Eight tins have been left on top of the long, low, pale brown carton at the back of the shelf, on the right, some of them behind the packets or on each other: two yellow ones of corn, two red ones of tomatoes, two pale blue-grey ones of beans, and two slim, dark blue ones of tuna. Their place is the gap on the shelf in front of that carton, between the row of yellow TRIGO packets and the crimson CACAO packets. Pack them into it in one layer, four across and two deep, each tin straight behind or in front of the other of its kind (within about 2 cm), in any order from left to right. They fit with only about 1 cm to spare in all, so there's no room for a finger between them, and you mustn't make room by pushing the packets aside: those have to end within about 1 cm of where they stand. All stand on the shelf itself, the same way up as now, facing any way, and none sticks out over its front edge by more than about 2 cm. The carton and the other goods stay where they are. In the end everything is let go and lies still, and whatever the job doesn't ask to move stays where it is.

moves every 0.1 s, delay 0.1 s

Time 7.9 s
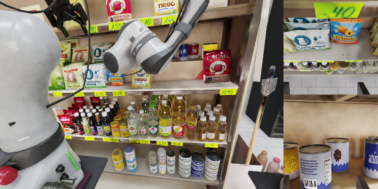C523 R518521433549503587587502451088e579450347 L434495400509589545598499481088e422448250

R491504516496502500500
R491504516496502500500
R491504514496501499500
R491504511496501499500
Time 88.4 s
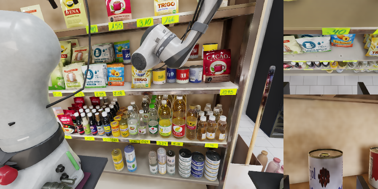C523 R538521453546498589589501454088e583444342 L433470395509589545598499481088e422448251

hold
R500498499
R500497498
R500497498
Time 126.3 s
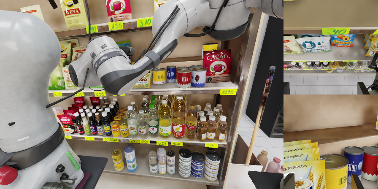C523 R502537415561515577578500438077e566483361 L433470395509589545598499481088e422448251

R454480527503489498500
R463483523503491498500
R463482524505491497500
R460482527506489496500
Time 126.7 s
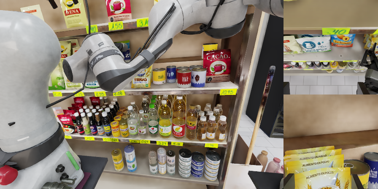C523 R493533421555515582583500445077e563482360 L433470395509589545598499481088e422448251

R455480531507487496500
R464483525506490497500
R464482526506491497500
R462481529506490497500
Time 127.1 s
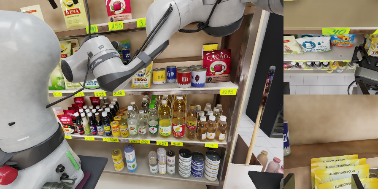C523 R484530428547510588588500453077e561480359 L433470395509589545598499481088e422448251

R457480533507489497500
R465483526505492497500
R466484528505493497500e478489489
R466484528505494498500
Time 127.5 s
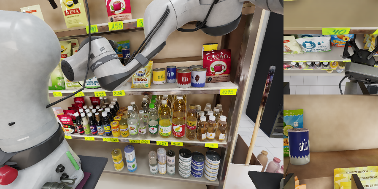C523 R476527435540506591592500460077e558480358 L433470395509589545598499481088e422448251

R466483530505494498500
R468483528505495498500
R475486521504496499500
R478489518503497499500
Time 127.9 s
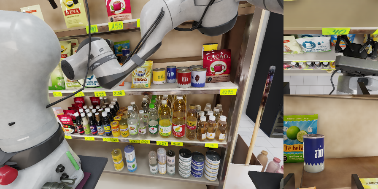C523 R469524442536503593593499464077e554480357 L433470395509589545598499481088e422448251

R480491516502497500500e481493490
R481493516502498500500e481493489
R483493515
R484492513
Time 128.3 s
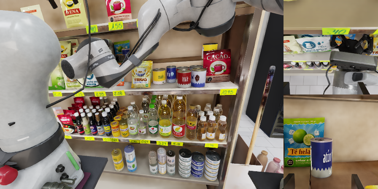C523 R466523446535502594594499465077e552480356 L433470395509589545598499481088e422448251

R485492511
R485492511
R486494511
R487495508
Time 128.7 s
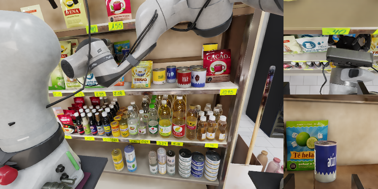C523 R465522449535501594594499465077e550481355 L433470395509589545598499481088e422448251

R488497506
R489498503
R490499503
R490500502
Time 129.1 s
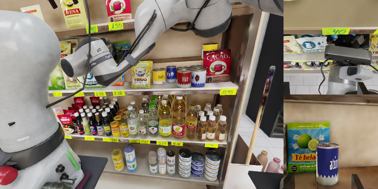C523 R464521450535500594594499465077e549481355 L433470395509589545598499481088e422448251

R491500502
R492499502
R495498501
R498497500
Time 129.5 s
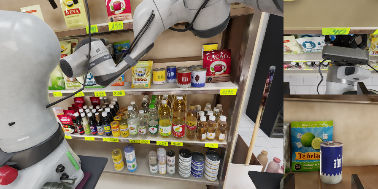C523 R462521451534501594594499466077e547481354 L433470395509589545598499481088e422448251

R500497500
R502499500
R502500500
R502502500
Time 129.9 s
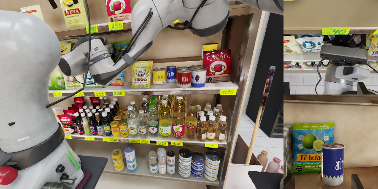C523 R461520451534501594594499466077e546480353 L433470395509589545598499481088e422448251

R501502499
R501502499
R501502498
R501502498
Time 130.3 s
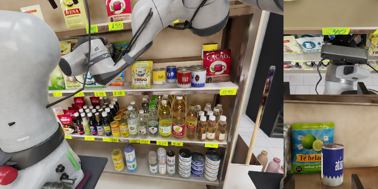C523 R461520451534501594594500466077e546480353 L433470395509589545598499481088e422448251

R501502498
R501501499
hold
hold
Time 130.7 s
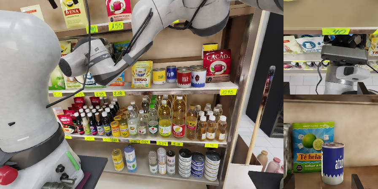C523 R461521451534501594594500466077e546480353 L433470395509589545598499481088e422448251

hold
hold
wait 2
R506498512499504500500
R513499526498508501500
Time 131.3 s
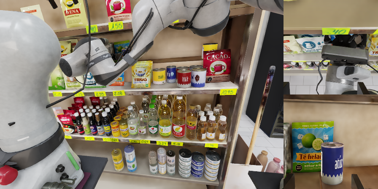C523 R462521451534501594594500466077e547480353 L433470395509589545598499481088e422448251

R519499539498509501500
R522503547497510500500
R515508538496507499500
R514512537496505498500
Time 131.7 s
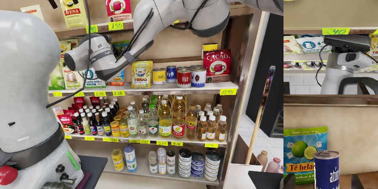C523 R467517460540501592592502460077e547481354 L433470395509589545598499481088e422448251

R512513534497504498500
R511511532498503498500
R510510531498502498500
R508509528498502497500e490513498
